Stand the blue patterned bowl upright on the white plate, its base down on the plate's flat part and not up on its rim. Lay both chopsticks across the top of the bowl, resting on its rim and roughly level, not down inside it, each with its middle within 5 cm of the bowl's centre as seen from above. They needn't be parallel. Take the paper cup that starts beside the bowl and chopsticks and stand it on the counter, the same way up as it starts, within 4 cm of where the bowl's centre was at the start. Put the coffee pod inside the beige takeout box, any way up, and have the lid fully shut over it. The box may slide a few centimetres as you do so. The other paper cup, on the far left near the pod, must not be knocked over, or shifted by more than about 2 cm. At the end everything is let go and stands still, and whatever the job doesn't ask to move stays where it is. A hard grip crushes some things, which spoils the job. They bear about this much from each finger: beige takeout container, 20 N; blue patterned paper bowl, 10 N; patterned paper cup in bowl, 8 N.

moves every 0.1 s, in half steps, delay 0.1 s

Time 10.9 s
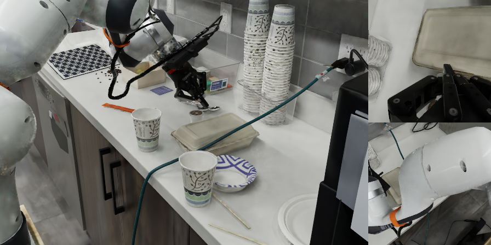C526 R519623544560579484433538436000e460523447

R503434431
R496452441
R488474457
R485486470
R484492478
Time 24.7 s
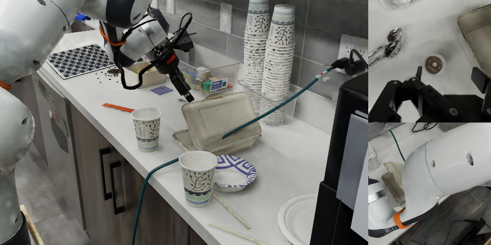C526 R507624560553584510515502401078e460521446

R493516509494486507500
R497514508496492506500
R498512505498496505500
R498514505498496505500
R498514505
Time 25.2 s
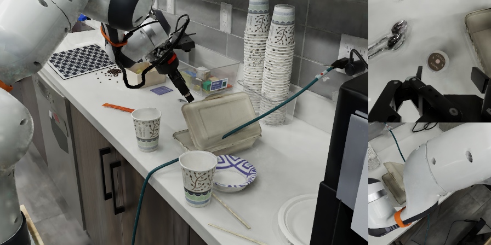C526 R506625561551585512522500403078e461522445

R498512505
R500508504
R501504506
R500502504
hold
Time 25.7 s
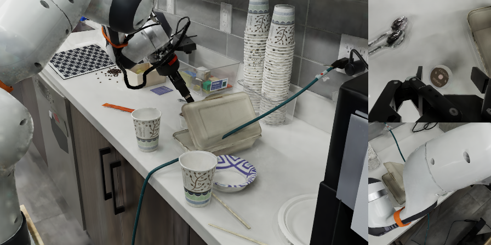C526 R506626562549587512524500403078e462523446

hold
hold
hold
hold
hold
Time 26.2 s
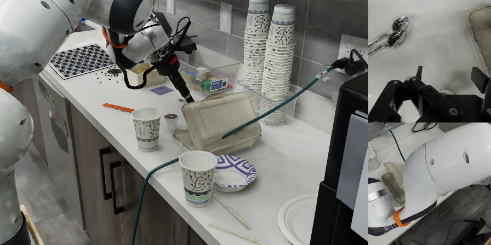C526 R506627562548587512524500403078e462523446

R493500499499506498500
R486502497499512498500
R470504495499526498500
R456508493499540498500
R447510492498548496500
R442510492498552496500
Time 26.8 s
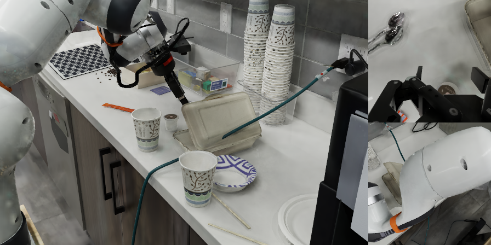C526 R501628562548588507513500401078e459524448

R458508494499544494500
R474506496499536494500
R494502496499524494500
R507500497499516494500
R514498496499512494500
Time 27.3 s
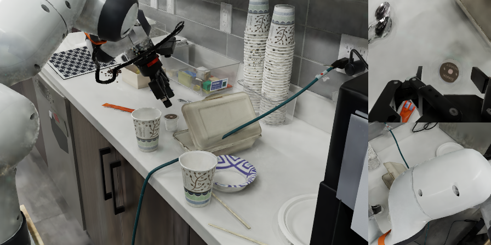C526 R491630561548588496493499400078e454528452

R513496495499510494500
R510494493499508494500
R508494494499508494500
R507494495499506494500
R503496497
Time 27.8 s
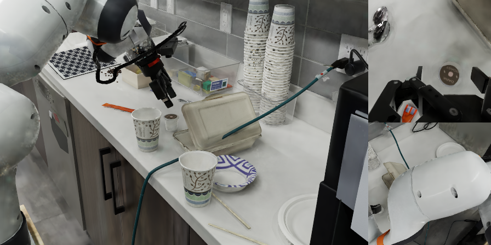C526 R493630561549587495490500401078e453529453

hold
hold
hold
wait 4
R492500497500506500500
R485502496500512500500
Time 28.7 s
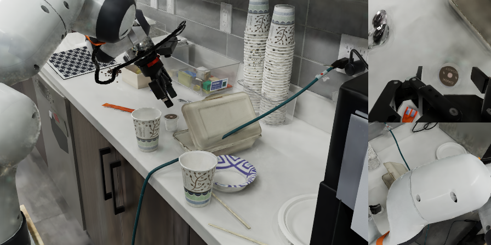C526 R493629561550586494488500401078e452530453

R473510492500522500500
R466520493501530502500
R475540491500530500500
R490556491500526500500
R508568494500516500500
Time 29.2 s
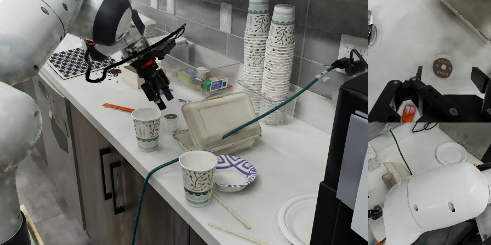C526 R489631558549586486474499403078e450532455

R524570494502510499500
R527560497
R525548502
R517534510
R514524512
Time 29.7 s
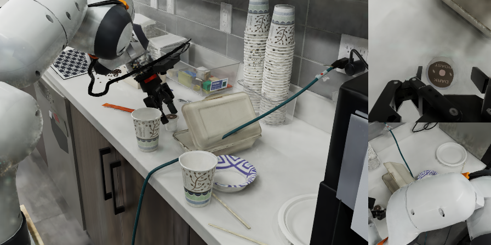C526 R492642555548586482468498405078e450539456

R508516514
R505510513
R505508513505498502460
R503508512505498502460
R503508512503498503460
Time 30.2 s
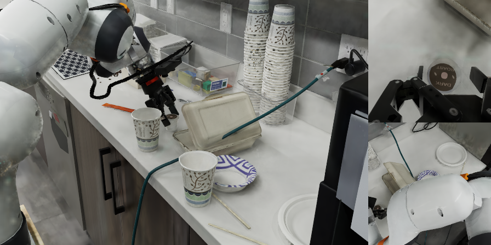C526 R493644555548586482467499406069e450541457

R505508511503498503460
R504508509503498501460
R502510506501498502460
R501508502501498502460
R501508502501498502460
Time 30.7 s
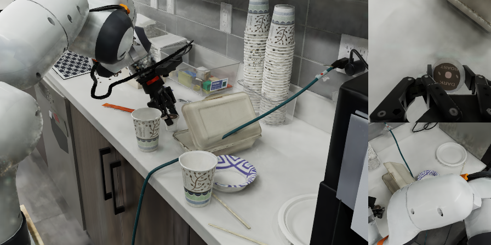C526 R493643556548586483467500406051e450541457

R500508500
R499508498
R497508499
R497508497
R498500496
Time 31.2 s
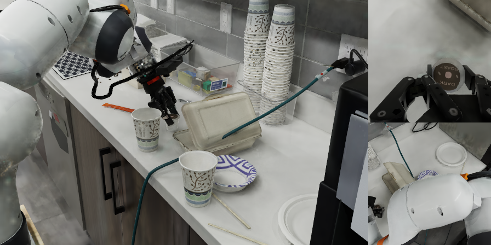C526 R494643557548586484468500405051e451541456

R499492494
R502468490
R504444485
R507420480
R506396473
R501396471
R495408467
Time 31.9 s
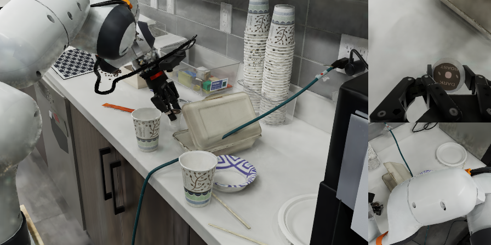C526 R496638557548587486468502405051e452538456

R490434467
R488454466493500499490
R489464468493500499490
R490468472493502499490
R492466475
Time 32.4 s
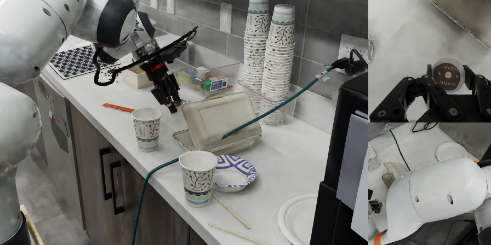C526 R496633556547587486469502405051e452532454

R492464477
R492466477
R492472482
R495482487
R497494493
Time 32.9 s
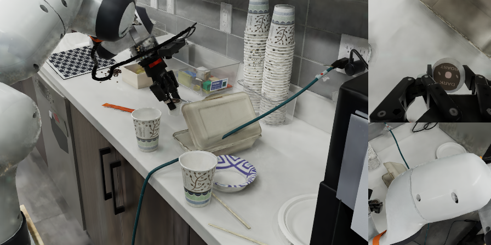C526 R495628554548586484468500405051e452529453

R501504497
R503508501
R502506504
R501504506
R499504509
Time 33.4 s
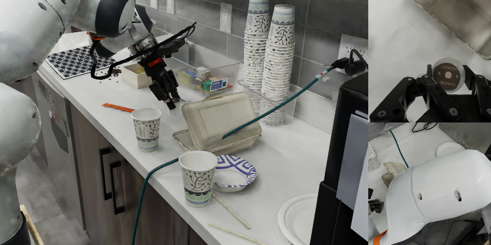C526 R495628552548586483468499405051e452527452

R499504509
R501504508
R501504508
R501504508
R511504500503504501490
R519502494503508501490
R544502477503520501490
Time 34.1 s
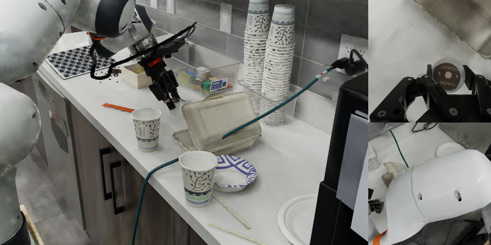C526 R495628552548586483467499406051e453527452

R566500461501530502490
R592498441500540500490
R608496428499548498490
R603504426499546498490
R593512428497540499490
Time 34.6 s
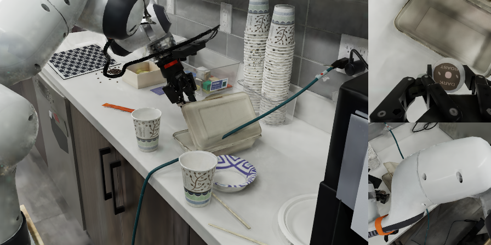C526 R509628543543587474448500415051e457528450

R569528438497528499490
R553540445497520499490
R533550455497512499490
R522556465
R515554474
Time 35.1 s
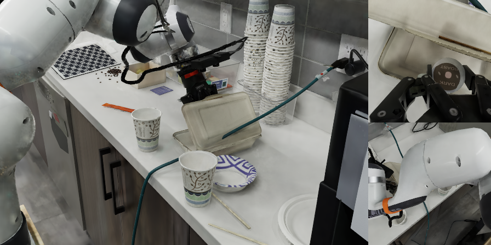C526 R522633532537587467434499425051e463530448

R511550480
R511540485
R511532489
R509522492
R510514493
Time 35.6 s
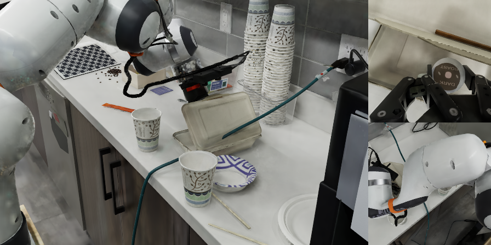C526 R522642529536587466433498425051e465533448

R509508496501498497515
R509504496501498497515
R509504496501498497515
R509502496501498497509
R508502494
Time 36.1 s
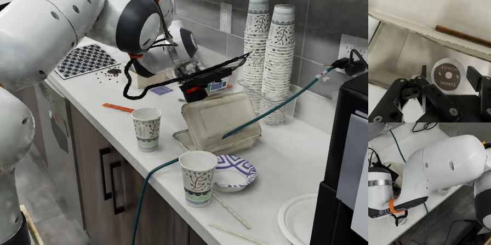C526 R522643529536587466433499425066e465534448

R508502494
R504500494
R503496497
R501494497
R499492498
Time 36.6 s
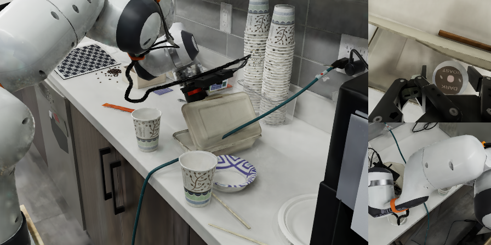C526 R523644529537587467434499425066e465534448

R499492498
R499492498
R502494499
hold
hold
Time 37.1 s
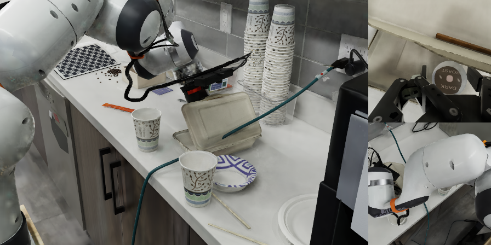C526 R523643529537587467434499425066e465533448

hold
R496494502
R493488505
R488470512
R482454514
R471430523
